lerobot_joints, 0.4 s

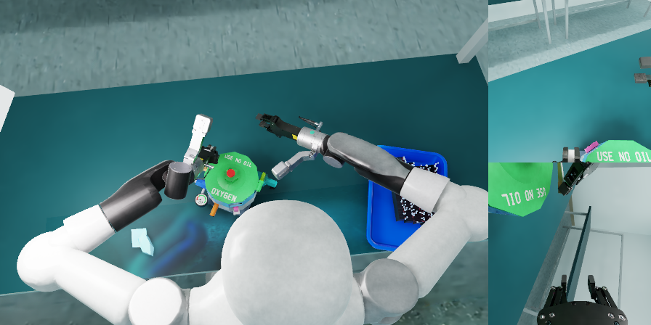R joints 80 55 -99 -100 -16 -5 -1, 528 -40 245, 57 77 -29, 12 27 96, 34. L joints -75 59 90 -117 -103 30 38, 477 129 184, 63 -31 -71, -44 -90 0, 9. Camera 8 51 1260, 36 -2 -93, -9 -100 -1
{"right_j1.pos": 79.6, "right_j2.pos": 54.6, "right_j3.pos": -99.3, "right_j4.pos": -99.8, "right_j5.pos": -15.7, "right_j6.pos": -5.0, "right_j7.pos": -1.5, "right_grip.pos": 49, "left_j1.pos": -75.0, "left_j2.pos": 59.5, "left_j3.pos": 89.6, "left_j4.pos": -117.1, "left_j5.pos": -103.2, "left_j6.pos": 29.7, "left_j7.pos": 37.9, "left_grip.pos": 13}

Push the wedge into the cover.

{"right_j1.pos": 79.6, "right_j2.pos": 54.6, "right_j3.pos": -99.3, "right_j4.pos": -99.8, "right_j5.pos": -15.7, "right_j6.pos": -5.0, "right_j7.pos": -1.5, "right_grip.pos": 50, "left_j1.pos": -74.3, "left_j2.pos": 60.6, "left_j3.pos": 90.0, "left_j4.pos": -117.7, "left_j5.pos": -101.4, "left_j6.pos": 28.6, "left_j7.pos": 36.4, "left_grip.pos": 0}
